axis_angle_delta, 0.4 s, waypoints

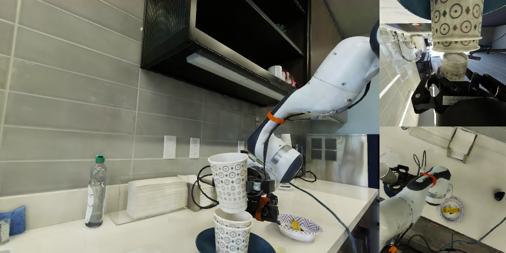R 487 179 205, -18 98 9, -98 -19 6, 73. Camera 232 527 295, 76 -65 8, -65 -75 6

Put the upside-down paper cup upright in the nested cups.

position: 0.4 -0.1 1.3; rotation: 0.79 -0.56 -0.25 4.6; gripper: 7.3
